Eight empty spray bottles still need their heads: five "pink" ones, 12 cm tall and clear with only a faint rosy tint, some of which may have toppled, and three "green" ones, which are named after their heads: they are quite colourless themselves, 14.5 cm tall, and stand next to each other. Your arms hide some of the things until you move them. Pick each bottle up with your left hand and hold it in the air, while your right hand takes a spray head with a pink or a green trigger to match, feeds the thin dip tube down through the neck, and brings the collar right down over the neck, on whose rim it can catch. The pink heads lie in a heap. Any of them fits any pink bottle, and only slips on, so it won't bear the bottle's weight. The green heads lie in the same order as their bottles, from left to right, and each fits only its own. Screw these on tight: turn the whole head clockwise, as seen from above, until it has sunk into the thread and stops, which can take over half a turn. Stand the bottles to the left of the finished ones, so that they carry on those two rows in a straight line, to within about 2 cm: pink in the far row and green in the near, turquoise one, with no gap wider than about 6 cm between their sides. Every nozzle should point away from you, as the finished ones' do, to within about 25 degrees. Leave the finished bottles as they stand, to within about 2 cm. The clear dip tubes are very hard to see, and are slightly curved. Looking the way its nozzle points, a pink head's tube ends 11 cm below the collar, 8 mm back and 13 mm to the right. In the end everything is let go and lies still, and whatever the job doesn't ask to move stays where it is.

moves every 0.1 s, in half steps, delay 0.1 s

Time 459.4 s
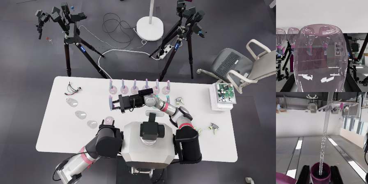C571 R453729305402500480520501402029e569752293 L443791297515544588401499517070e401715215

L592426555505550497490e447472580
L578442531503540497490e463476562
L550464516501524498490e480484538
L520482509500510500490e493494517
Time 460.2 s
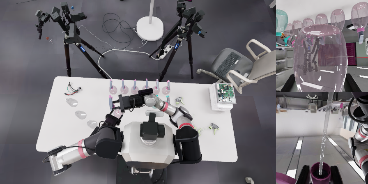C571 R453729305402500480520501402029e569753292 L459779305540543581410500544070e392709229

R498508499499502502490
R499516497499504502490
R501522496499504502490
R501522498499504502490
R501522498e513498500
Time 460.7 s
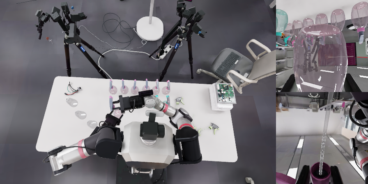C571 R453732305402498483517501402029e570754290 L459779305540543581410500544070e392709229

R499522497e513494506
R500524500
R501524498
R505528497
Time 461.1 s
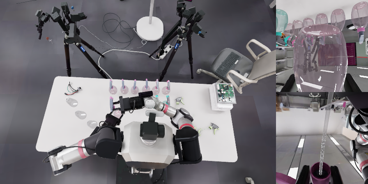C571 R453736305401498483517502401029e571754289 L459779305540543581410500544070e392709229

R506532496
R503532497
R504532495e508502494
R504530495e510502495
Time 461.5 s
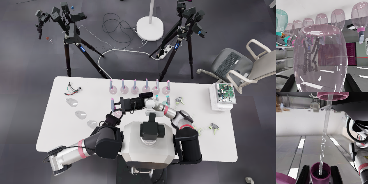C571 R454741304401497483517501401029e572756287 L459779305540543581410500544070e392709229

R505532497
R503520497
R503518497
R503520497
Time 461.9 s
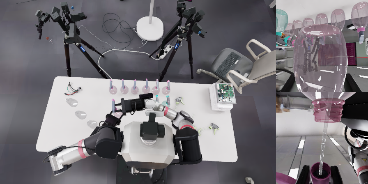C571 R455746304401498483517502401029e573757285 L459779305540543581410500544070e392709229

R503522499
R503518499
R503518499e508498501
R503516499e508498502
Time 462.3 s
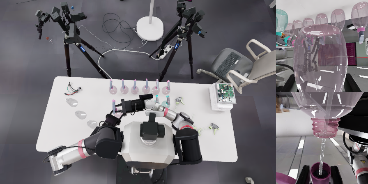C571 R455749304401497483517501401029e573758284 L459779305540543581410500544070e392709229

R503518499
R503514497
R503514497
R503512497
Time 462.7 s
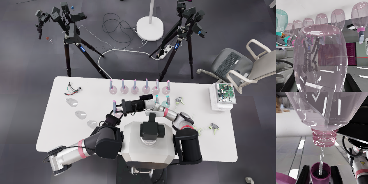C571 R456752304401498483517501401029e573758284 L459779305540543581410500544070e392709229

R501512498
R501510498
R503510499e506496506
R502508501e506494506
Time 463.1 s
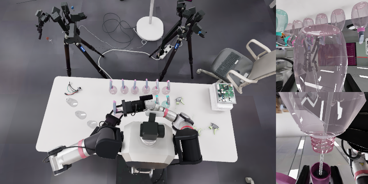C571 R456753304401497483517501401029e573758283 L459779305540543581410500544070e392709229

R502510501
R501508498
R501508496
R501510496
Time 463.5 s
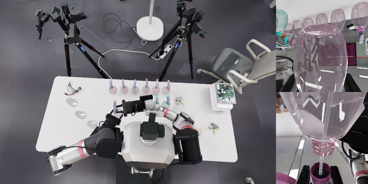C571 R456754304401498483517501401029e574758283 L459779305540543581410500544070e392709229

R501510498
R501508498
R501508498
R503508499
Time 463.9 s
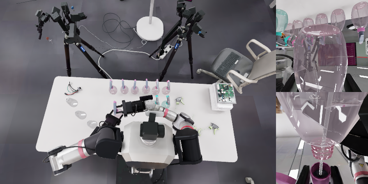C571 R456756304401498483517501401029e574758283 L459779305540543581410500544070e392709229

R503508499e506496506
R501508498e506494506
R501508498
R502504501
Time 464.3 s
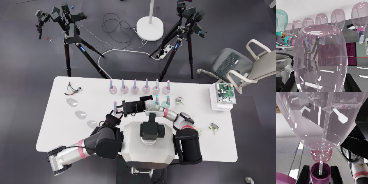C571 R456756303401498483517501401029e574757284 L459779305540543581410500544070e392709229

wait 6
R496510499494500487490
R494520500488500477490
R494516500492500480490
R496516499493500483490
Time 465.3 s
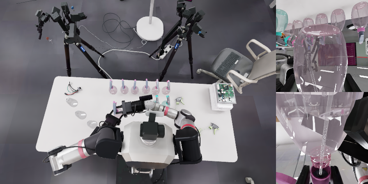C571 R455760304402508483516492402029e576754290 L459779305540543581410500544070e392709229

R496516499493500483490
R496514499493500483490
R496510499495500488490
R501510498500500494490
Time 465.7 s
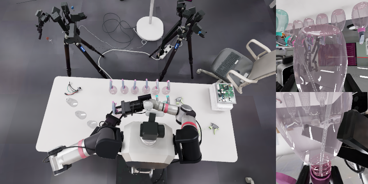C571 R454762304403518483514485402029e577749295 L459779305541543581411500545070e392709229

R503512497501502496490
R504510495
R504504495503510499490
R506502496503518499490
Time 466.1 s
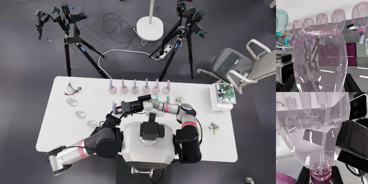C571 R455764304403520488509486401030e578747296 L459779305540543581410500545070e392709229

R507500490506516500490
R506502489504508499490
R505502491508510509490
R504502495512518516490
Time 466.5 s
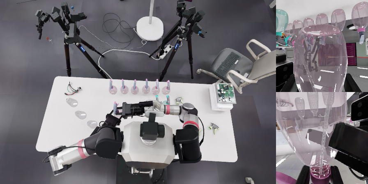C571 R456764304402519498500491400030e581748294 L459779305540543581410500544070e392709229

R502500494506512513490
R499498496505512516490
R499500497513516525490
R499506496509510518490
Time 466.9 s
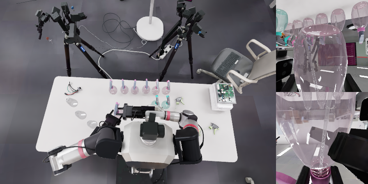C571 R457764304401504511489498401029e581756284 L459779305540543581410500544070e392709229

R499506497504510508490
R497504501504518508490
R496502501503522509490
R498502499501512504490
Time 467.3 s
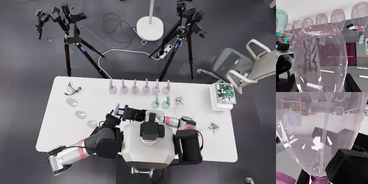C571 R456765304402498522478502402029e580761275 L459779305540543581410500544070e392709229

R498504499
R498504499500502500490
R498504499
R498506499499502502490
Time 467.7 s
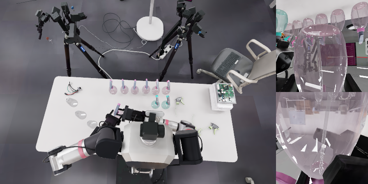C571 R456766304403497524476501403029e578763270 L459779305540543581410500544070e392709229

R498506499
R498506499
R498506499
R498506499
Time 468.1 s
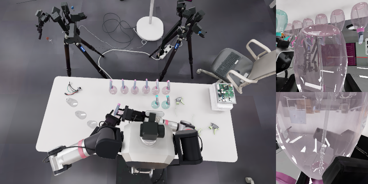C571 R456766304403496525475501403029e578763270 L459779305540543581410500544070e392709229

R500506500
R500504500e497504491
R499504497e497504491
R499504497
R500506500
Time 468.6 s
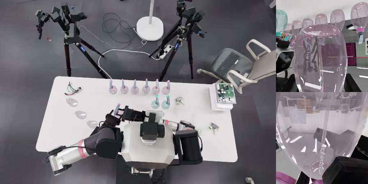C571 R456766304403496525475501403029e578763270 L459779305540543581410500544070e392709229

R500504500
R500504500e499504491
R500504500
R499504497
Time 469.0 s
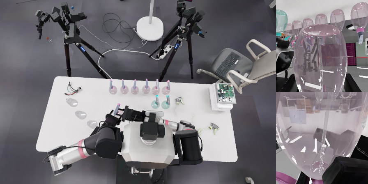C571 R456766304403496524476501403029e578763270 L459779305540543581410500544070e392709229

R499504497
R500504500
R500504500
R498504499501502498514e497504489
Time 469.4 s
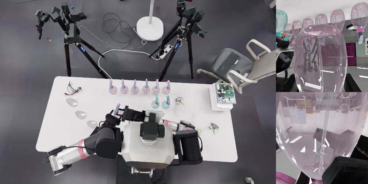C571 R456766304403496525475501403029e578764269 L459779305540543581410500544070e392709229

R500504500501502498510e497504489
R501504498498500499508
L494504500
L494504500
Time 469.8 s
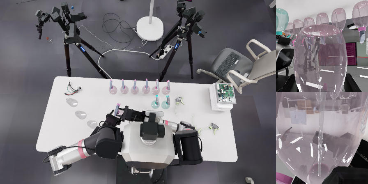C571 R456767304403497525475501403039e578764268 L459779305541542581411500545070e392709229

L496502501
R509500497
R518500495
R516500497
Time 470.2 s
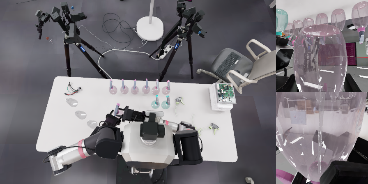C571 R458767303403497525475501403039e579764268 L459779305540542581410500545070e392709229

R514498494
R517496493
R516498495
R516494495
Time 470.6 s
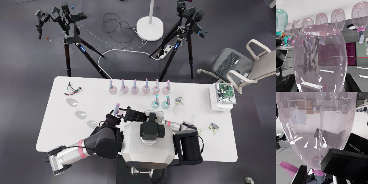C571 R461767303403497525475501403039e583763267 L459779305540542581410500545070e392709229

R521488494
R523484495
R520482496
R520482496
